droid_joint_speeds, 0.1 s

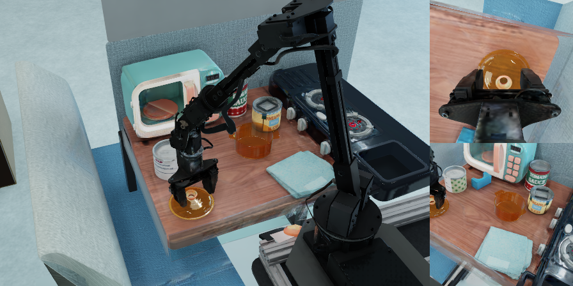R joints 37 17 34 0 39 23, 222 168 40, -3 -2 -100, -24 97 -1, 51. Camera -377 343 656, 73 -26 -63, -34 -94 0

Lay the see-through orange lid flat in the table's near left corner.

[-0.01, -0.31, -0.05, 0.01, 0.38, -0.01, 0.01]
